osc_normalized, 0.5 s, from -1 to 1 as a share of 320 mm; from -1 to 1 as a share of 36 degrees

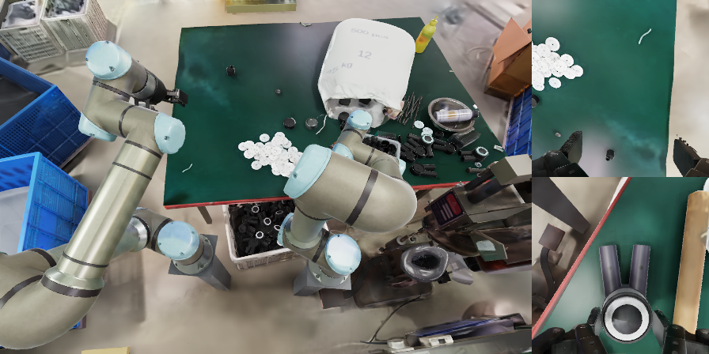R 399 -297 65, 0 1 -100, 75 66 0, 56. L 379 318 420, 48 -2 -88, 0 100 -2, 88. Camera -200 -31 1050, 47 3 -88, 8 -100 1

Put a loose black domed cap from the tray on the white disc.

[0.069, -0.079, 0.204, -0.001, 0.001, 0.001, -0.99, 0.000, 0.000, 0.000, 0.000, 0.000, 0.000, -1.00]
